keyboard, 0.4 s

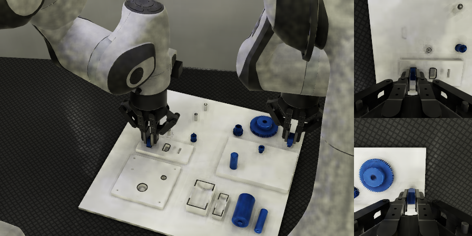R 245 870 836, -1 100 0, 94 1 -33, 11. L -57 872 833, 0 100 0, 94 0 -33, 9. Camera 911, 0 70 71, 100 0 0

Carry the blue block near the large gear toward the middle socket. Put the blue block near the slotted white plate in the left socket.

R> a58 r35 s3 x11 L> a4 r25 s1 z11
